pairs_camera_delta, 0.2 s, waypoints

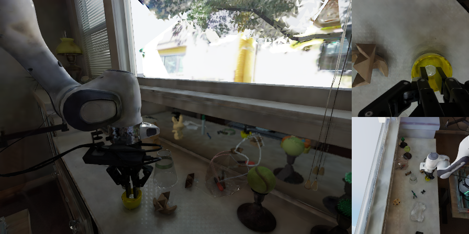R -128 223 505, 3 96 27, -99 -1 14, 18. Camera 396, -2 -96 -28

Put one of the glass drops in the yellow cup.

position x=-3 y=+3 z=+0 rotation rx=+0.5 ry=+0.1 rz=+0.3 grip=-17
